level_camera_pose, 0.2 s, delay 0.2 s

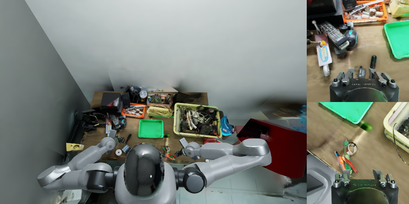R 222 1341 333, -14 97 21, 85 0 52, 60. L -252 1354 453, 10 88 47, 98 1 -22, 38. Camera 1475, 1 86 50, 100 -2 0
R556835333486597521585500552060 L437838363510588547598501478038

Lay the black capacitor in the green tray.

R552841330485598513565499576059 L436845361508594533597500477038
